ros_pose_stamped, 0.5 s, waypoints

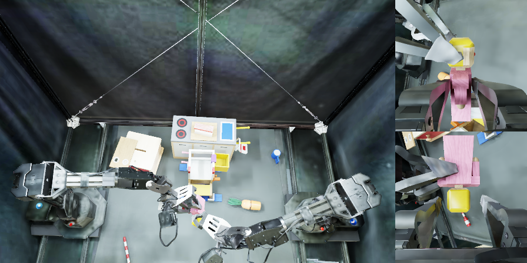R -58 -13 231, 29 63 -72, -30 -66 -69, 56. L -13 1 219, -30 -66 -69, -20 75 -63, 26. Camera -214 14 1245, 44 -1 -90, 2 -100 2
right_pose: {position: {x: -0.0584, y: -0.0126, z: 0.2305}, orientation: {x: -0.907, y: 0.198, z: -0.078, w: 0.363}}
right_gripper: {position: 0.0558}
left_pose: {position: {x: -0.0135, y: 0.0014, z: 0.2189}, orientation: {x: 0.039, y: -0.918, z: 0.353, w: 0.177}}
left_gripper: {position: 0.0258}

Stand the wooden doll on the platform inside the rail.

right_pose: {position: {x: -0.0527, y: -0.0045, z: 0.2286}, orientation: {x: -0.907, y: 0.198, z: -0.078, w: 0.363}}
right_gripper: {position: 0.0563}
left_pose: {position: {x: -0.0129, y: 0.0042, z: 0.2076}, orientation: {x: 0.045, y: -0.922, z: 0.340, w: 0.178}}
left_gripper: {position: 0.0000}
